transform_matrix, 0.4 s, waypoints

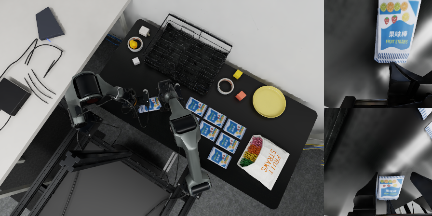R 286 22 31, -6 4 -100, -79 -61 2, 84. L 191 139 18, 5 -6 -100, -79 -61 0, 0. Camera 54 -104 1081, 18 11 -98, 48 -88 0
right matrix: 0.605 -0.794 -0.059 0.286 -0.794 -0.607 0.038 0.022 -0.066 0.024 -0.998 0.031; gripper: 0.084
left matrix: 0.608 -0.792 0.052 0.191 -0.790 -0.611 -0.061 0.139 0.080 -0.004 -0.997 0.018; gripper: 0.000

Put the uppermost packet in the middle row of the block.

right matrix: 0.620 -0.783 -0.047 0.280 -0.782 -0.622 0.052 0.029 -0.070 0.004 -0.998 0.015
left matrix: 0.606 -0.794 0.053 0.192 -0.791 -0.609 -0.060 0.138 0.080 -0.005 -0.997 0.016
